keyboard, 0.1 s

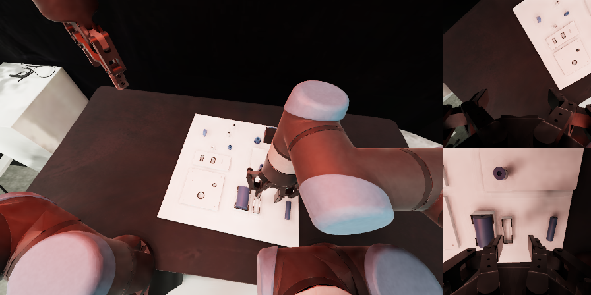R 128 468 145, -3 99 -16, 98 -1 -22, 38. L -214 239 314, -1 100 2, 71 2 -70, 85. Camera 548, 2 85 52, 100 -2 0

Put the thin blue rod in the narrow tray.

R> d15 f6 s6 k1 e1
